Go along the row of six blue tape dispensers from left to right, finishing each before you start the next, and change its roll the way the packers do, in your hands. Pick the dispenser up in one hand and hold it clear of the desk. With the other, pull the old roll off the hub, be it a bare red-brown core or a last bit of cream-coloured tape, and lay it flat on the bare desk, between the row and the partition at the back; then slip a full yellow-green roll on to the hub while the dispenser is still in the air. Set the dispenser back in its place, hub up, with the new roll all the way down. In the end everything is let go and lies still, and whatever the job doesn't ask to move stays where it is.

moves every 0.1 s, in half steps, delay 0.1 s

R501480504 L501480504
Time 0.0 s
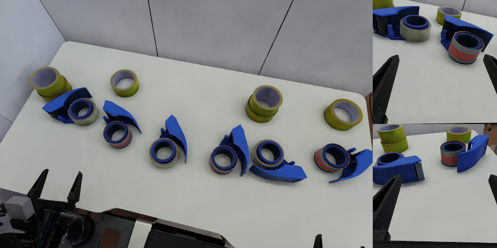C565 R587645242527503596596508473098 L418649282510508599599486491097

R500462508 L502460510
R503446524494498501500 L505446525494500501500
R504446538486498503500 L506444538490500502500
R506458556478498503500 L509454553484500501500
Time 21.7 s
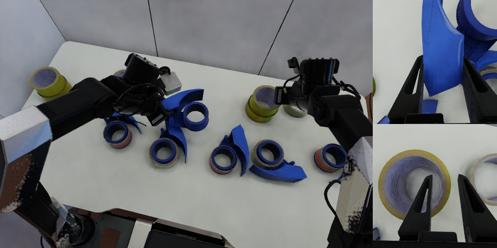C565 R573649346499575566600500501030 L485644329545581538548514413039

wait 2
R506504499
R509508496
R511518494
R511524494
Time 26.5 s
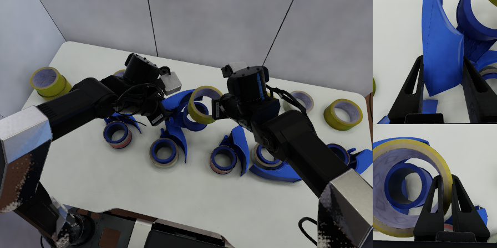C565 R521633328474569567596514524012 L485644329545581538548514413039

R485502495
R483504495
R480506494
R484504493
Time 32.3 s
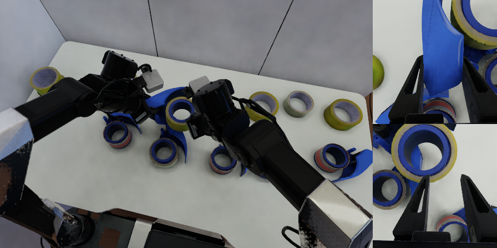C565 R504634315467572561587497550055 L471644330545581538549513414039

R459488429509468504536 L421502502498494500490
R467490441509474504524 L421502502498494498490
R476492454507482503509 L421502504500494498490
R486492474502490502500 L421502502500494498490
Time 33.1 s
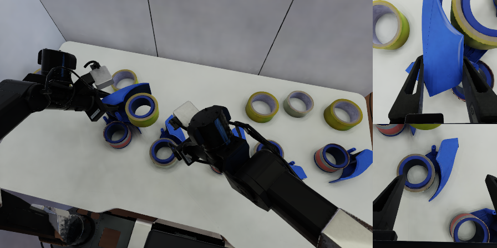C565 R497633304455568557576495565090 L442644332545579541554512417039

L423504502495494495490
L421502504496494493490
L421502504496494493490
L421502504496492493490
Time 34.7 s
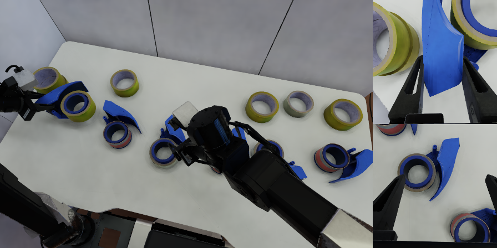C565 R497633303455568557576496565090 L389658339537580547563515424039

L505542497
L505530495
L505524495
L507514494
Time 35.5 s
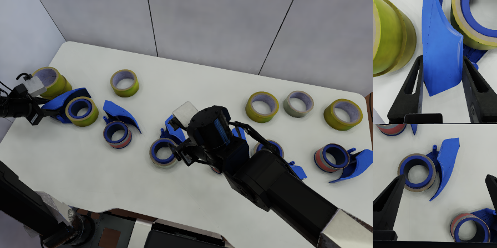C565 R497633303455568557576496565090 L390664339537581546563514424053

L505504497
L501504496
L502504498
hold
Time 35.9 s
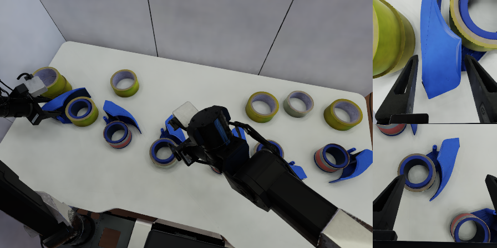C565 R497633303455568557576496565090 L390665339537581546563514424054

L500478500
L500454500
L501440504500492502500
L503444504498484502500
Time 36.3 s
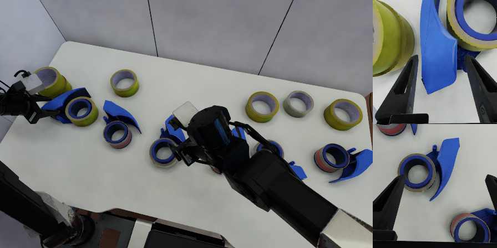C565 R497633303455568557576496565090 L390659338537581545566512426054

L515464503492476502500
L521480502489470498500
L531488502489470498500
L533494499487468499500
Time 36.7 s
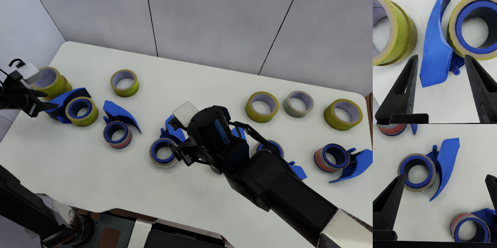C565 R497633303455568557576496565090 L394654338528584546581505441054

L539496500487468497500
L539498500487468497500
L538500498487468497500
L538502496487468497500
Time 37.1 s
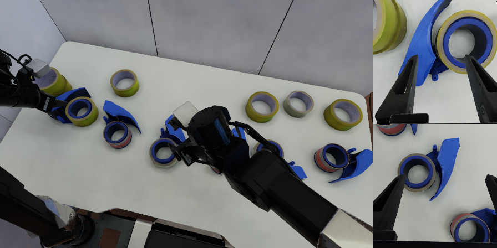C565 R497633303455568557576496565090 L400653338519588543593497464054

L538500498487468499500
L537498502487468499500
L537498502487470497500
L537502502487470497500
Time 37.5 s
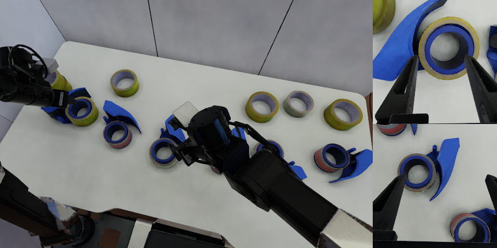C565 R497633303455568557576496565090 L407653338511592539599492489054

L537506502485468499500
L537506502485468497500
L540502504487468497500
L537502502487468499500
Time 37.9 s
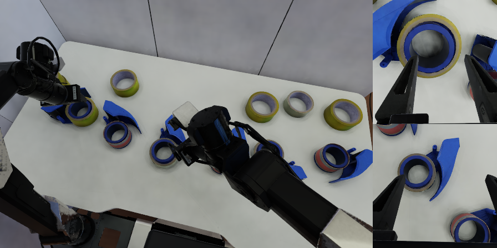C565 R497633303455568557576496565090 L414654337505595531598490517054

L539502502487470499500
L537502502487468497500
L537502502487468497500
L537504502487468497505
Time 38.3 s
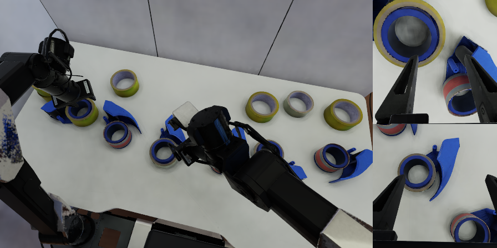C565 R497633303455568557576496565090 L421655337501597523590490542054

L539504502485468497500
L537504502485468499500
L540504504487468497500
L537504502487470497500
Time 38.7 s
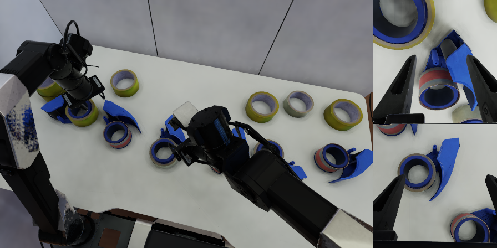C565 R497633303455568557576496565090 L428655336499599513576493564058

L525504503491482498500
L521504502493486497500
L520504500493482497500
L521504502493484497500
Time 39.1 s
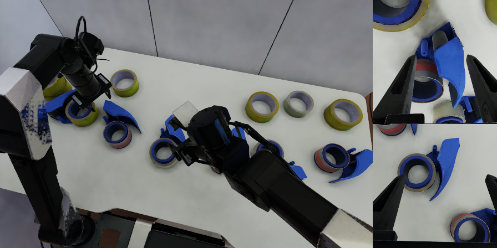C565 R497633303455568557576496565090 L432656336499600507566496575058

L518504500494486499500
L516504501494486499500
L516502501496488499500
L516504501495486497500
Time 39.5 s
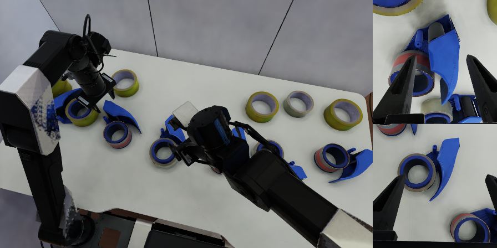C565 R497633303455568557576496565090 L435657336499600502557498582058

L514502499495490497500
L508502500
L505502503
hold
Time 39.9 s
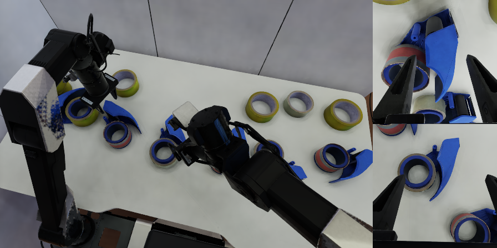C565 R497633303455568557576496565090 L437657336500600501554499584058

hold
hold
hold
L502508500
L502514498502500500500
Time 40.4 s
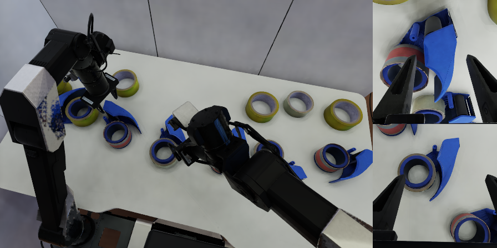C565 R497633303455568557576496565090 L437657336500600501554499584058

L501522496
L501526496
L502526498
L501526496
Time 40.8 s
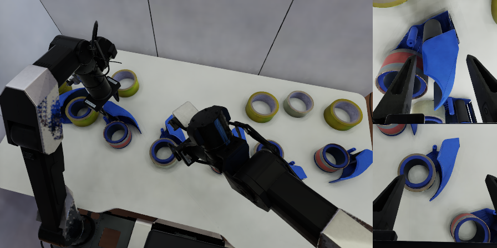C565 R497633303455568557576496565090 L438662336501600501554499584058

L499516496
L500510498
L500502500
hold
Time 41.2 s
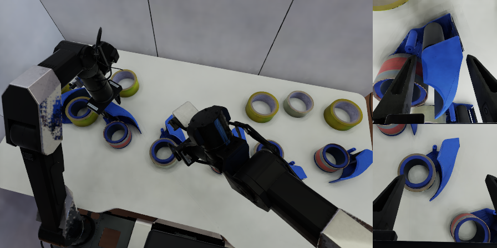C565 R497633303455568557576496565090 L438665336500600501554499584058

hold
hold
L498500498500500500460
L498500500500500500460
L500500500500500500460
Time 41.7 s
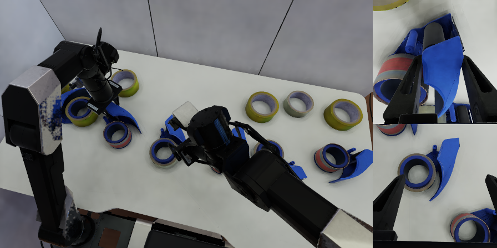C565 R497633303455568557576496565090 L438665335500600501554499584039

L500500500500500500462
L500500500500500500462
L500500500500500500462
L500486500
L500474500498498500490
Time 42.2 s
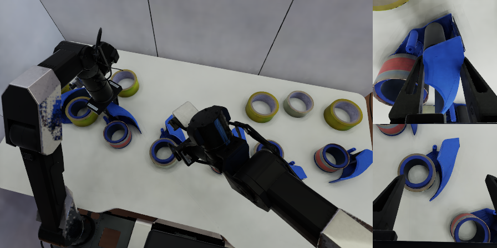C565 R497633303455568557576496565090 L438664335500600500554500584039

L511458496502490498490
L520448490503482495490
L534448477504476491490
L543450471506472489490
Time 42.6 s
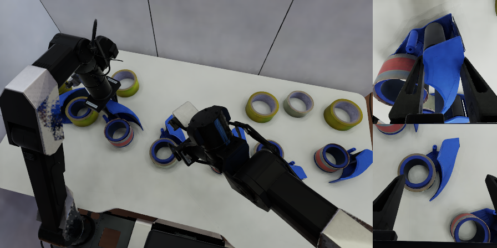C565 R497633303455568557576496565090 L441656333503600501542498591039

L550456465506472489490
L552462463504472489490
L554468464502472491490
L556470466502470491490
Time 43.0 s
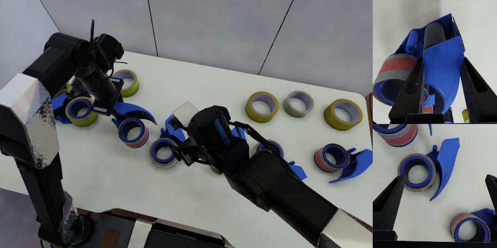C565 R497633303455568557576496565090 L450649327510599505519493598039

L561476469502470491490
L561480471503470493490
R500504502 L563490469505470493490
R499508504502500498500 L559496469505474493490
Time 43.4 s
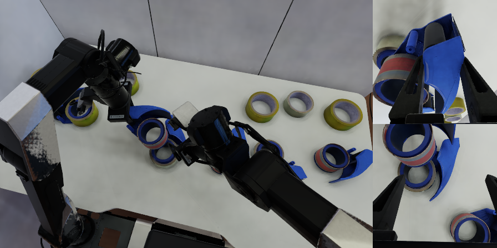C565 R497633303455568557576496565090 L462646321513599509494491599039

R498508502 L538498476503486495490
R491516504507500494500 L531502483503488495490
R483522506512500491500 L527504484505484495490
R478526503512500491500 L529502482505488495490
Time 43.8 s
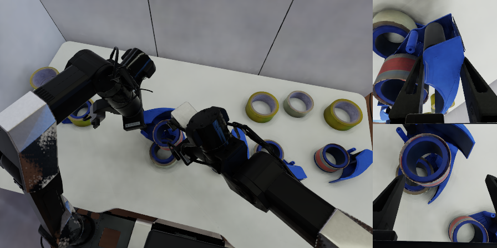C565 R496633305456566561576490565090 L470646317516598513481490598039

R482524500507498492500 L521500485503490495490
R484520499507498494500 L514500491504494497490
R487518505507500494500 L507498496
R486518503507500494500 L505498497502498498490
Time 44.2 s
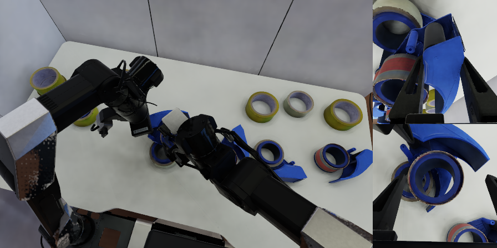C565 R493636305458564565575484564090 L473647315516598515476489597039

R486518503507500494500 L506498499502496498490
R486518501507498494500 L507498496
R488518500505498493500 L507498496502498500490
R494514499 L504496499
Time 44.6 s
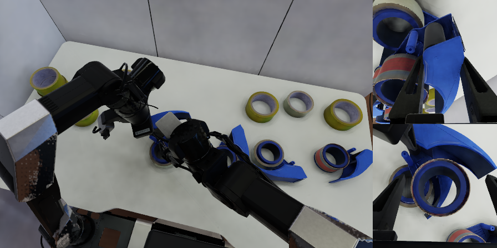C565 R490638306460562568574478564090 L474647314517597515474489596039

R498510500 L502496502
R500504500
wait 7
R500508500500502502500
R502516502
